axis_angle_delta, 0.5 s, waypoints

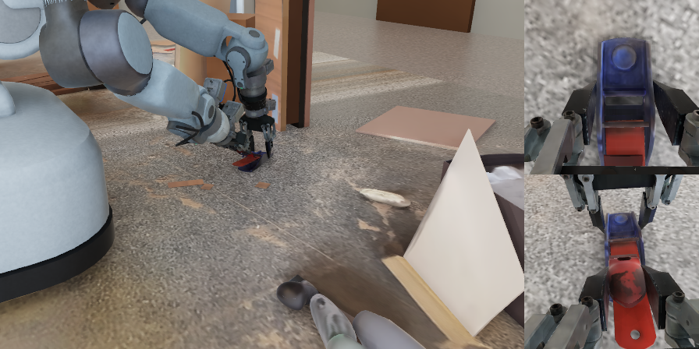R 438 21 54, 69 41 -60, 51 -86 0, 28. L 518 67 15, 22 13 -97, 51 -86 -1, 44. Camera -177 -990 507, 51 76 -40, 83 -55 0

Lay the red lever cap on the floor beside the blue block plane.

right position: 2.6 -3.1 1.9; rotation: 0.50 -0.87 0.02 3.8; gripper: 0.0
left position: 0.7 -0.6 1.0; rotation: 0.00 0.01 -1.00 8.2; gripper: 0.0
